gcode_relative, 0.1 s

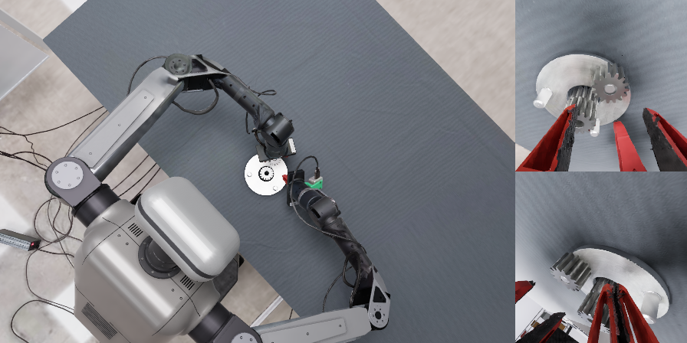R 350 -77 44, 2 55 -84, -60 -66 -45, 0. L 375 -14 75, -12 -17 -98, 86 -52 -1, 56. Camera 267 -36 1303, 3 3 -100, 71 -70 1

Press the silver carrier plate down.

T1 G91 G1 X-0.1 Y0.5 Z-2.4
